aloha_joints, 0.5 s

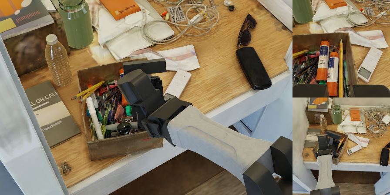R joints 16 122 96 -18 29 22, 541 84 120, 74 -29 -61, -34 -94 3, 4. Camera 72 322 940, 50 -25 -83, -45 -89 0
[0.276, 2.124, 1.671, -0.313, 0.503, 0.391, 0.06]

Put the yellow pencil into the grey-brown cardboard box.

[0.271, 2.161, 1.644, -0.277, 0.496, 0.392, 0.00]
